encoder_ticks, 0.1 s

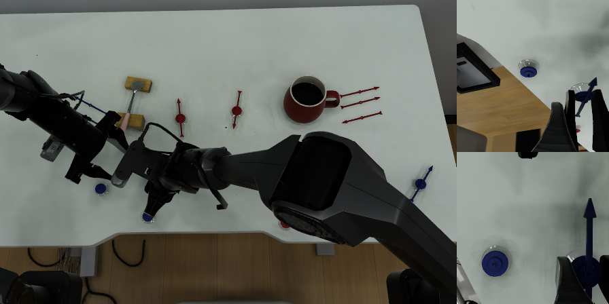R joints 59 146 -88 -4 17 0, 236 144 54, 17 33 -93, 90 -43 2, 24. L joints 3 125 -54 -37 48 -30, 257 213 104, -25 -47 -85, 89 -46 0, 51. Camera -1 5 855, 35 0 -94, -2 -100 -1
2721,3708,1042,2000,2238,2049,24,2076,3467,1437,1623,2590,1709,51

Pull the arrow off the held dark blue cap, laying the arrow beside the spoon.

2726,3729,996,2012,2266,2043,12,2086,3479,1436,1614,2590,1720,52
